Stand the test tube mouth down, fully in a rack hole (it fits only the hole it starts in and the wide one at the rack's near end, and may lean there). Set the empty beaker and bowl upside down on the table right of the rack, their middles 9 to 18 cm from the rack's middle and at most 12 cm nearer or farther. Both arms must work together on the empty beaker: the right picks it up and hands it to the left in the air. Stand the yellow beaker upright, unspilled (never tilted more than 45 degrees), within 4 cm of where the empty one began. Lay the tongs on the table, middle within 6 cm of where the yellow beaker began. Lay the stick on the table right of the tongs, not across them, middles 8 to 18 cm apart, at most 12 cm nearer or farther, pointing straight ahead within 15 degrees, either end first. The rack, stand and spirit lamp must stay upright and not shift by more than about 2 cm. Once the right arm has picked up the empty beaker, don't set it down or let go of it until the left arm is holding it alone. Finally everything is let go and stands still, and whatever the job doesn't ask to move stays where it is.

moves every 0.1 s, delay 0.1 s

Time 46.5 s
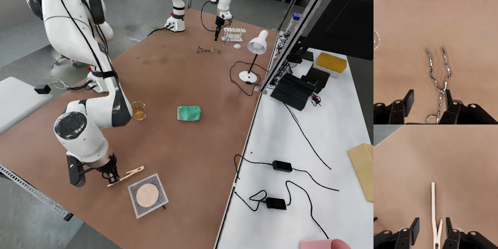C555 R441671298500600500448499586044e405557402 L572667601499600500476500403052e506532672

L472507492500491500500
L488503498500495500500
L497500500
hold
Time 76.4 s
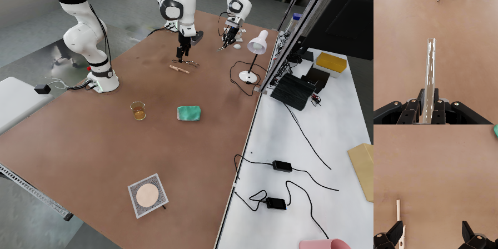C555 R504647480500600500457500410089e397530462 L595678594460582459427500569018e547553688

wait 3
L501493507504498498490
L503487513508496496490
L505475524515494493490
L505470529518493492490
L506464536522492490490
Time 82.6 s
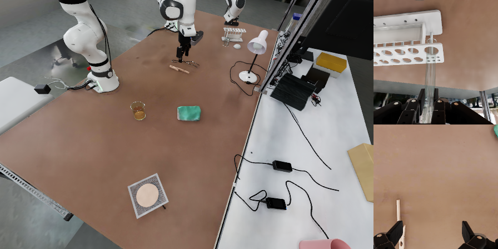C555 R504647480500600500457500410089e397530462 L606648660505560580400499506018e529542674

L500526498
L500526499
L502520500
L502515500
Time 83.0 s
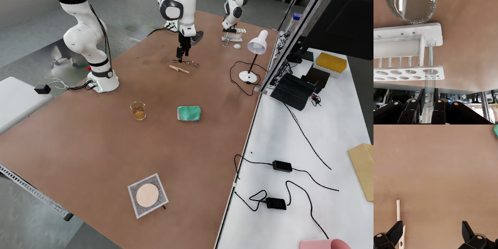C555 R504647480500600500457500410089e397530462 L606659659505557582400500506018e534548670

L501509499
L500505499
hold
hold
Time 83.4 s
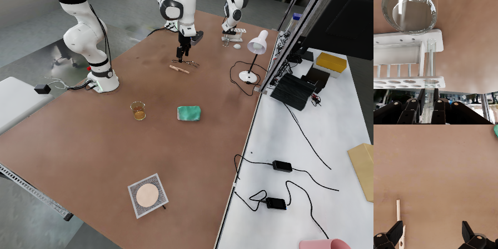C555 R504647480500600500457500410089e397530462 L606662659505557582400500506018e536549669

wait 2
L500500500500500500533
L500500500500500500533
L500500500500500500532
L500500500500500500522
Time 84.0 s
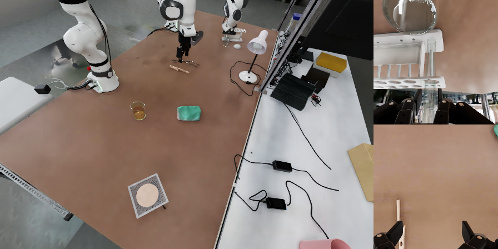C555 R504647480500600500457500410089e397530462 L606663659505557582400500506033e536549669

L500497496500500500512
L499493491
L498486483
L496482479
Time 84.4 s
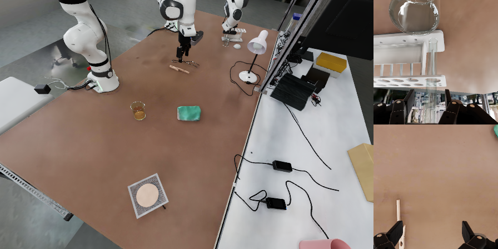C555 R504647480500600500457500410089e397530462 L607661657506557582400500507050e535549668

L496477472500499501512
L496474468500499501512
L497473465500499501532
L496474466500499501523
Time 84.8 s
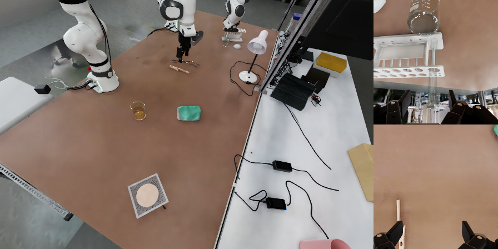C555 R504647480500600500457500410089e397530462 L606651645506557582400500507062e534550665

L497481475500499501527
L498486481501500501517
L499494492500500501507
L499499497
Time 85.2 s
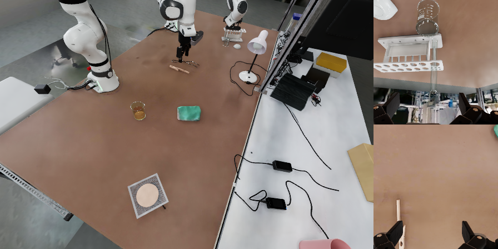C555 R504647480500600500457500410089e397530462 L605643635505557582400500507090e533553660

L499501502
hold
hold
hold
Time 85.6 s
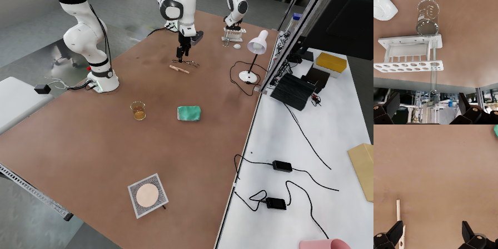C555 R504647480500600500457500410089e397530462 L605643635505557582400500506090e533553660

hold
hold
hold
hold
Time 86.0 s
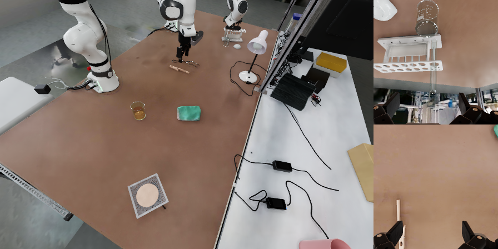C555 R504647480500600500457500410089e397530462 L605643635505557582400500506090e533553660

hold
hold
hold
hold
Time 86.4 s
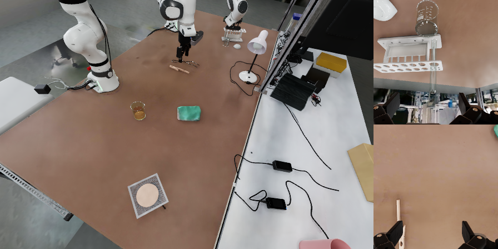C555 R504647480500600500457500410089e397530462 L605643635505557582400500506090e533553660

hold
hold
hold
hold
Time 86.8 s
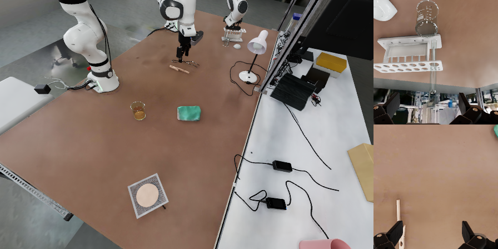C555 R504647480500600500457500410089e397530462 L605643635505557582400499506090e533553660

done
